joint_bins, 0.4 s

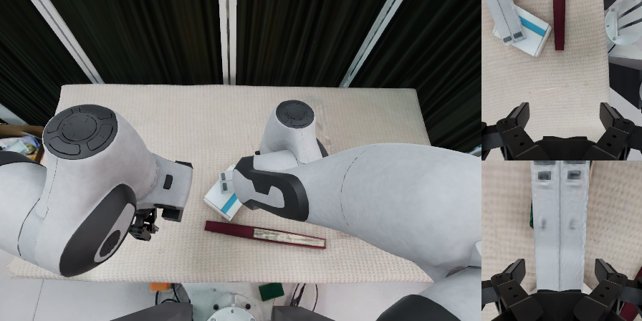R joints 16 13 4 -140 5 154 48, 455 -80 60, -1 5 -100, -98 -21 0, 85. L joints -23 -39 6 -159 4 120 32, 313 158 254, 0 0 -100, -99 12 0, 85. Camera 180 2 848, 37 -1 -93, 3 -100 2

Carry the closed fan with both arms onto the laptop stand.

128 122 127 126 128 123 128 255 126 130 129 125 125 134 128 255
